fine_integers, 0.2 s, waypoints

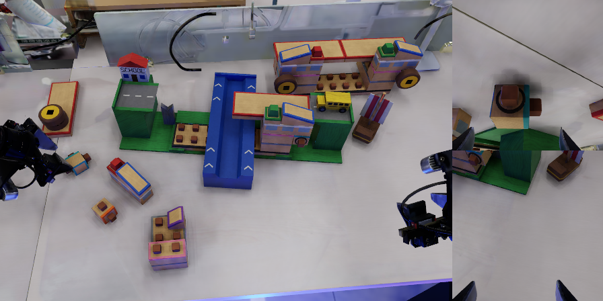R 259 -311 178, 68 19 -71, 26 -96 0, 53. L 428 317 54, 32 -38 -87, 77 63 0, 62. Camera -2 0 710, 56 -2 -83, -2 -100 1
25897,-31134,17769,-27895,-3730,-11460,5322,42760,31709,5351,11346,23966,-2975,6240

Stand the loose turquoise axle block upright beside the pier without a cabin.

25823,-31093,17791,-27965,-3599,-11469,5422,43743,30692,2851,11359,23981,-3015,6312
